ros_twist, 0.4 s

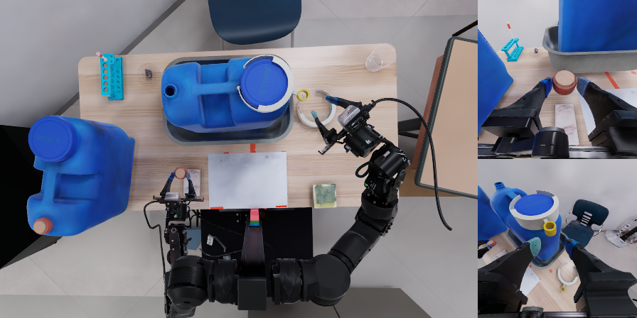R 407 -164 442, 69 62 -37, 68 -74 1, 41. L 233 245 154, 97 -6 -24, -6 -100 0, 43. Camera 304 0 1214, -2 5 -100, -3 -100 -4

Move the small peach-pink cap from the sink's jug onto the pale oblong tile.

right_twist: {linear: {x: 0.000, y: 0.000, z: 0.000}, angular: {x: 0.00, y: 0.00, z: 0.00}}
right_gripper: {position: 0.042}
left_twist: {linear: {x: -0.065, y: -0.012, z: -0.103}, angular: {x: 0.01, y: 0.00, z: -0.06}}
left_gripper: {position: 0.036}
